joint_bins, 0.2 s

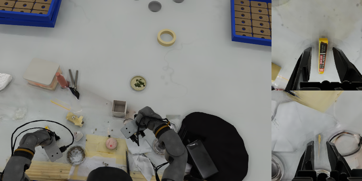R joints -74 -26 76 40 6 -11 74, 293 -34 23, -18 18 -97, 74 67 -1, 22. L joints -20 85 -31 12 39 -46 -51, 211 328 14, 11 8 -99, -61 79 0, 36. Camera 39 -40 1030, 42 2 -91, 11 -99 2

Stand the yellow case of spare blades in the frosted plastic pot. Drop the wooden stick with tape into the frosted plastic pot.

129 130 128 132 127 126 127 66 128 128 128 128 128 128 128 110
